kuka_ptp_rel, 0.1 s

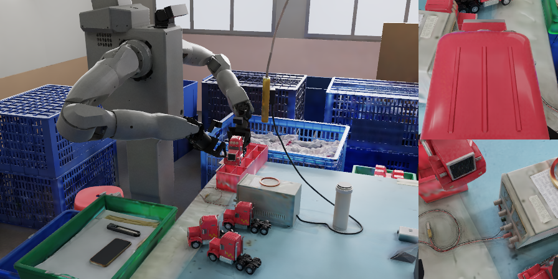R joints -21 -76 53 133 -51 -30 12, 375 -132 295, 29 67 -68, 91 -42 -2, 89. L joints 42 69 -78 -117 40 8 31, 392 105 236, 6 -82 -57, -100 -8 1, 61. Camera 923 -1714 962, -32 88 -34, 94 34 0

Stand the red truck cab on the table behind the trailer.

R: PTP_REL {A1 1.70, A2 -1.74, A3 -0.30, A4 -0.43, A5 -4.35, A6 1.67, A7 -5.35}
R: GRIP(89.6)
L: PTP_REL {A1 -2.90, A2 1.46, A3 2.90, A4 0.88, A5 2.87, A6 -0.46, A7 -3.36}
L: GRIP(20.7)
